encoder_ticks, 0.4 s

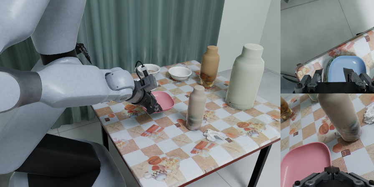R joints -101 68 24 115 53 -21 12, 326 -193 85, 70 20 -69, -19 -88 -44, 1. L joints 130 -64 -45 -133 -103 7 -38, 168 305 127, 47 -3 -88, 82 -36 45, 40. Camera -108 -840 620, 40 76 -51, 89 -46 0
904,2819,2321,3352,2656,1808,2180,1,3522,1319,1534,538,872,2128,1611,40

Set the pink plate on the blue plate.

992,2777,2187,3333,2573,1746,2125,0,3522,1319,1534,538,872,2128,1611,41
